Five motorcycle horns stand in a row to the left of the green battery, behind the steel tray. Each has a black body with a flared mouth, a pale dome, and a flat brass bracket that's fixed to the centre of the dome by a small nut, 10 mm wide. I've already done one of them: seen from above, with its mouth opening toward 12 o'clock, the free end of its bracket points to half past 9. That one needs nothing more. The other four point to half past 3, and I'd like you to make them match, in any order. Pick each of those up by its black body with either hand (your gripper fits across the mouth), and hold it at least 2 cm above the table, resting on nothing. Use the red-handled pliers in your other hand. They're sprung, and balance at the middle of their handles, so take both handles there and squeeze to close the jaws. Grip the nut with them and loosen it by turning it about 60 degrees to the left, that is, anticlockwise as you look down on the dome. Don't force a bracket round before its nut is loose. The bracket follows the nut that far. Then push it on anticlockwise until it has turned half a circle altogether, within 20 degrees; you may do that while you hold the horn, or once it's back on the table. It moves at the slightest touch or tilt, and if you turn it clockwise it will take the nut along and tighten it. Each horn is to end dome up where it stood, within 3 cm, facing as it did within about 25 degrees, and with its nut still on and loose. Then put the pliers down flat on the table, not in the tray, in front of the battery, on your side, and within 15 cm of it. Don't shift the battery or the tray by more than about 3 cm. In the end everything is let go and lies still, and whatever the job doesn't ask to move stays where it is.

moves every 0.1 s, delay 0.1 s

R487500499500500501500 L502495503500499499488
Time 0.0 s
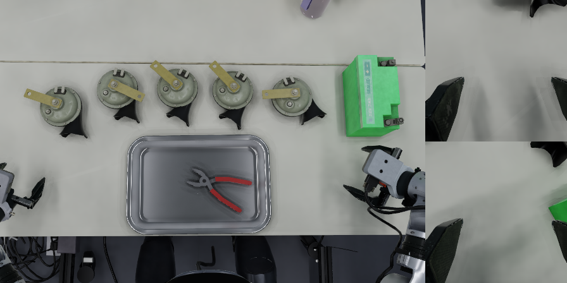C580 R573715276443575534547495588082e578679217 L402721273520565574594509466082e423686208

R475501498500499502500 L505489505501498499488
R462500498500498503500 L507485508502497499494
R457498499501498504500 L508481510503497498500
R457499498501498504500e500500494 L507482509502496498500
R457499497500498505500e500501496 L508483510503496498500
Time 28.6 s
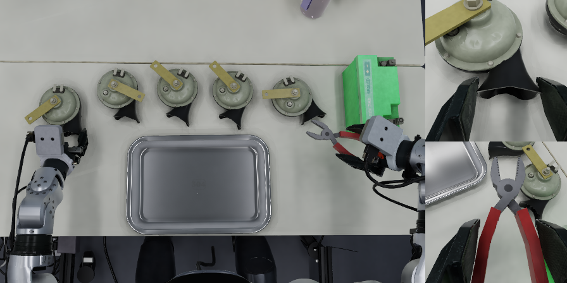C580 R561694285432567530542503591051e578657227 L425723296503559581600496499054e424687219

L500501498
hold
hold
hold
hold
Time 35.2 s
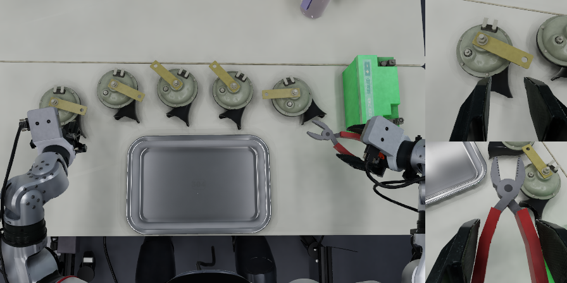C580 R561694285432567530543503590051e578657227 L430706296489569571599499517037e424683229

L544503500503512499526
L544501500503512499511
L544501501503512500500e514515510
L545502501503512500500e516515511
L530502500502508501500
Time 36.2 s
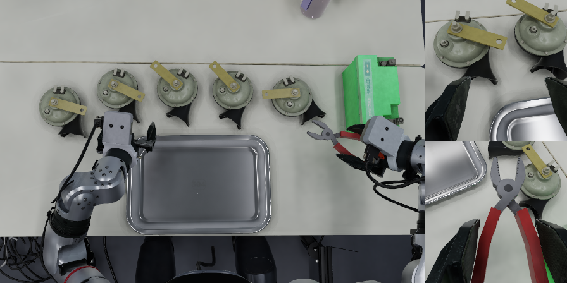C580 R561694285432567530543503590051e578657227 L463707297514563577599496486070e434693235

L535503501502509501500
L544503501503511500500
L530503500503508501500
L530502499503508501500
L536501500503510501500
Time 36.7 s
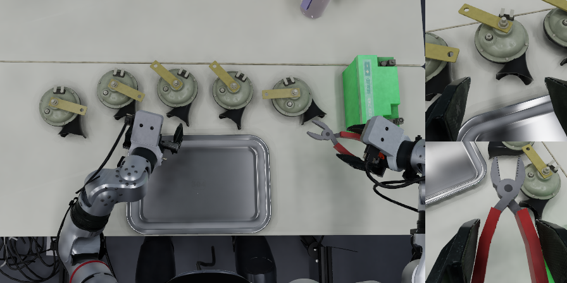C580 R561694285432567530543503590051e578657227 L476708297523560577597496474070e440695239

L544501500504512500500
L530503500502508501500
L529504500502508501500
L531503500502508500500
L533503500503509500500
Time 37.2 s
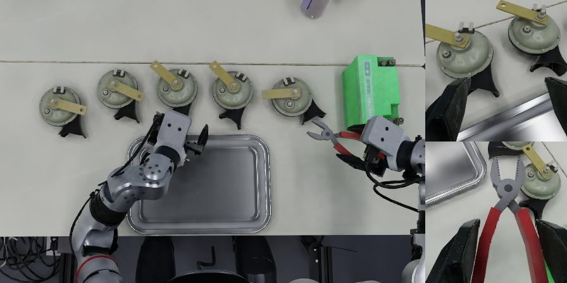C580 R561694285432567530543503590051e578657227 L490708298533556576592497461070e446696243

L528503500502507500500
L520502500502505501500
L518502499501504501500
L516501499502504501500
L515501499502504500500
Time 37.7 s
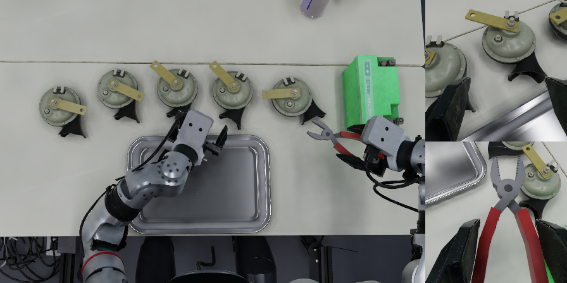C580 R561694285432567530543503590051e578657227 L499709298539555574589498454070e450696245

L513501500502504500500
L513500500501504500500
L513499499501504500500
L513500499501503500500
L511500499501503500500
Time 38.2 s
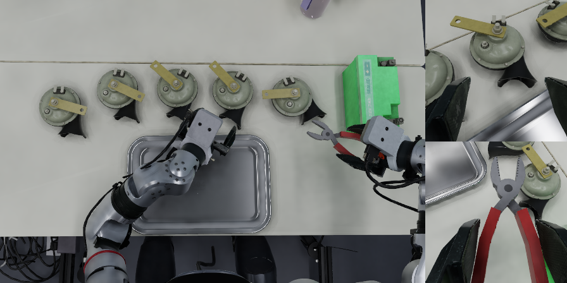C580 R561694285432567530543503590051e578657227 L503709299543554573587498450070e452695246

L508500499
L505499499
L504499499
L504499499
L504499499
L503499499
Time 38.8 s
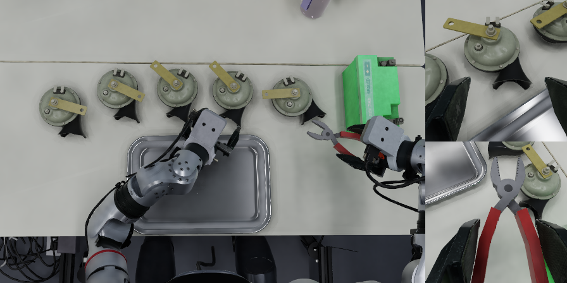C580 R561694285432567530543503590051e578657227 L505709298544554572586499449070e452695247

L502500500
hold
hold
hold
hold
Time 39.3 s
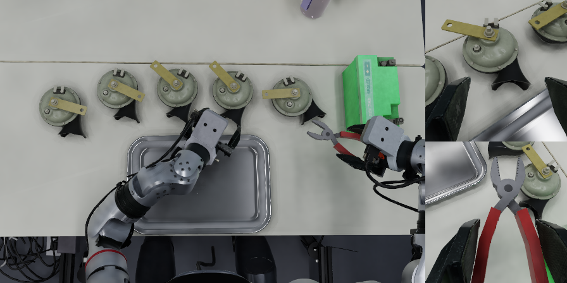C580 R561694285432567530543503590051e578657227 L506709298544553572586499448070e453695247

L506510502498500502500
L510520505495500503500
L508518505495500503500
L505519506497499503500
L505517506498500502500
L506517507
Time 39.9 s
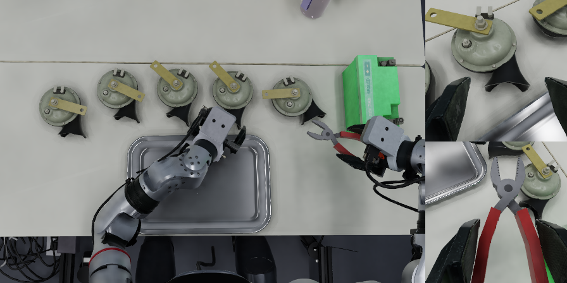C580 R561694285432567530543503590051e578657227 L509715300543558569585499448070e456695248

L505514506498500501500
L504512505
L502507504
L502506504
L503505503
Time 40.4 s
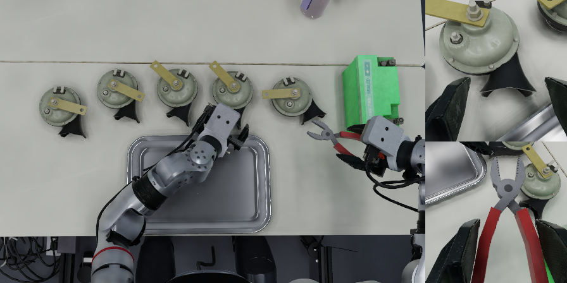C580 R561694285432567530543503590051e578657227 L511721302542560568586499448070e458694249

L503506504
L503506505
L502505504
L502503502
hold
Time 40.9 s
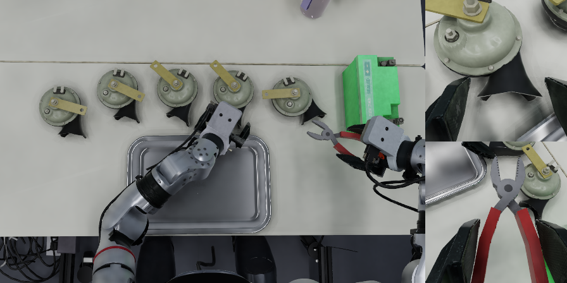C580 R561694285432567530543503590051e578657227 L512724304542561568586499448070e460694249

hold
hold
hold
hold
L501499500500500500460
L500499500500500500460
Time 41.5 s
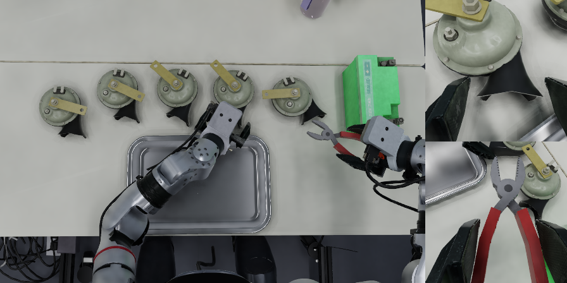C580 R561694285432567530543503590051e578657227 L512724304542560568586499448063e460694249

L500499500500500500460
L499499500500500500460
L499500500500500500460
L500499500500500500460
R488498500500501500500 L500486500
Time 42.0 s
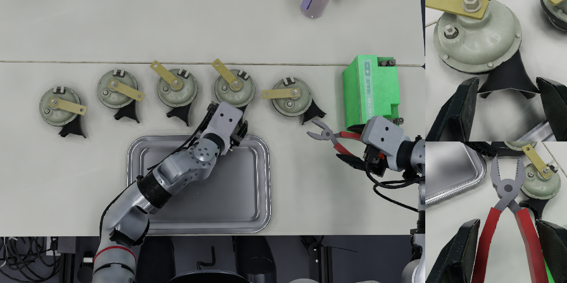C580 R561694285432567530543503590051e578656226 L512724304542560568586499448054e460694250

R476496499500503499500 L500473500
R462494497499503500500 L500461499
R457494497499504500500 L499454500
R457493498499504500500 L498457498
R457493498499503500500 L493467491501503498490
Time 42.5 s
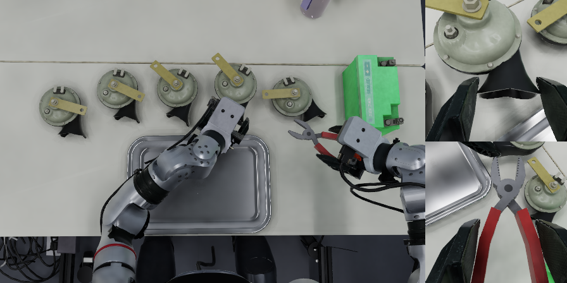C580 R550692285435568533548502588051e578653225 L512712303541562567585500448054e460691252

R457493499499503499500 L489475484501505498490
R456495499498503499500 L487480478501506498490
R459496501498503499500 L484488473500507498490
R465498502498502499500 L482493472500507498490
R472499503 L484496474500507498490
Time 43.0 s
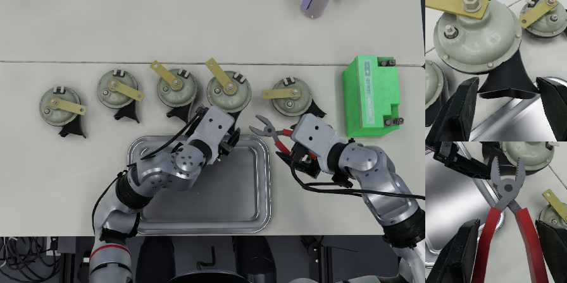C580 R531688285437569536552502586051e577655231 L506704295546561564581500441054e455691251

R477500503499501499500 L488496478500506498490
R484500502 L492497485500504498490e479497494
R486499502 L493498488500503498490e480495495
R487499502 L495499489
R487498503 L499499487499503497490
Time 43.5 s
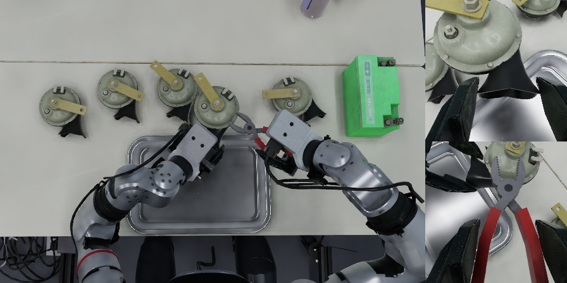C580 R523688286439570537553502585051e574658238 L499704288550561561577501436054e446692247

R490499502 L497500490499502498490
R490499503 L494499494
R490499502500500500500 L494499494499501498490e488496495
R490499502 L494499494e487495495
R491499502 L496499495
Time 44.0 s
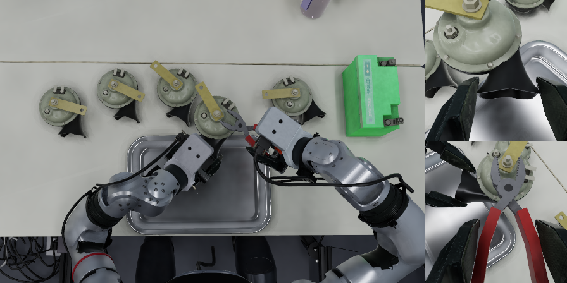C580 R519688287439570537554502584051e572659242 L498704283553561559574501433054e443692245

R493499501 L501500495
R496499501
R497499500
R497499500
R497499501
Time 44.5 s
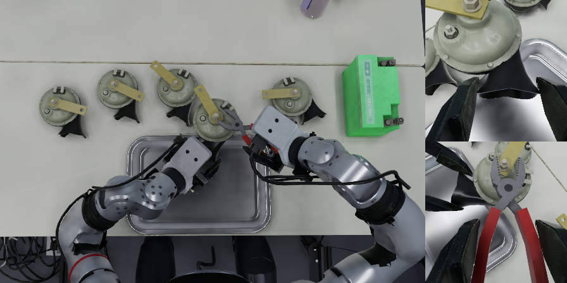C580 R518688287439570537554502584051e571660243 L498704282554560558573500432054e441691244

R497499501
R497499501
R498499500
hold
hold
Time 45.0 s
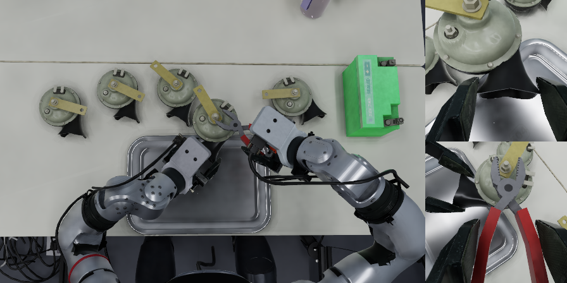C580 R518688287439570536553502585051e571660244 L498704282554560558574499433054e441691244

hold
R496504502
R494508504
R493509505
R497507504
R498507504501502500500
R498507504
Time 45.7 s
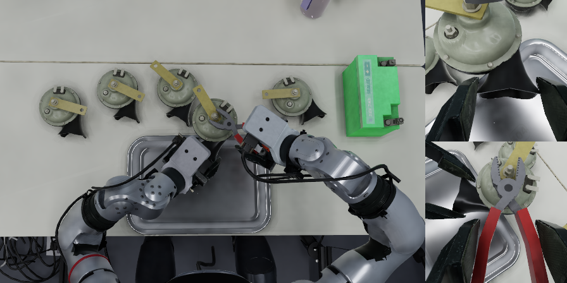C580 R515690289438570536553502585051e569661246 L498704282554560558574498433054e441691244

R496508503
R495507502
R496508502
R498506502
R500504502
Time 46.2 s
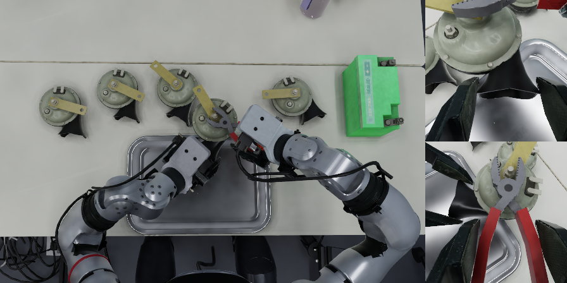C580 R513692290438569537553502585051e568663247 L498704282554560558574498433054e441691244

R501502501
R501502501
hold
hold
hold
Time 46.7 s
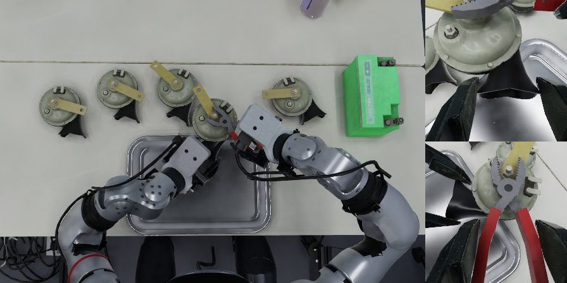C580 R513693290439569538554502584051e568663247 L498704282554560558574498433054e441691244

hold
hold
R500500500500500500460
R500500500500500500460
R500500499500500500462
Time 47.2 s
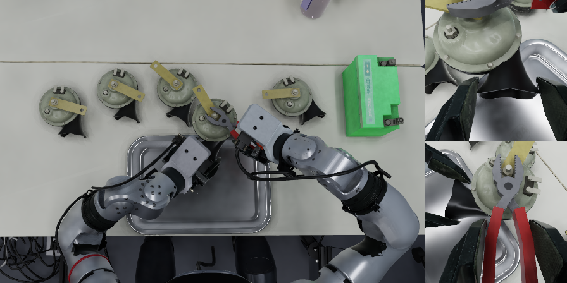C580 R513693290439569538554502584035e568664247 L498704282554560558574498433054e441691244

R500500499500500500471
R500500499500500500472
R500500500500500500472
R502500503500493500490 L496500501500509500490
R504500506500485500490 L492500502500518500490
R505499508500480500490 L490500505501522501490
